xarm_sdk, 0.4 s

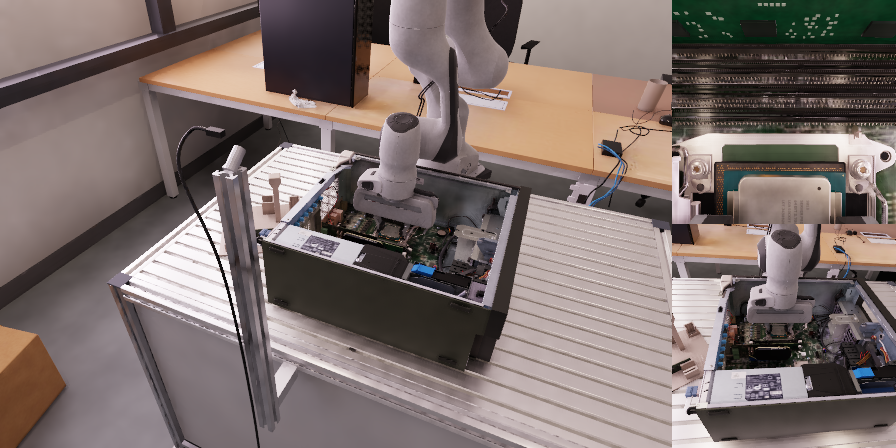R 300 114 41, 1 0 -100, 46 -89 1, 43. Camera 958 737 702, -49 -64 -59, -79 61 0
arm.set_servo_cartesian([300.4, 113.7, 41.0, 179.6, -0.2, 27.1])
arm.set_gripper_position(466)

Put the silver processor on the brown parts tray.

arm.set_servo_cartesian([303.5, 111.9, 39.3, 180.0, -0.1, 27.1])
arm.set_gripper_position(408)
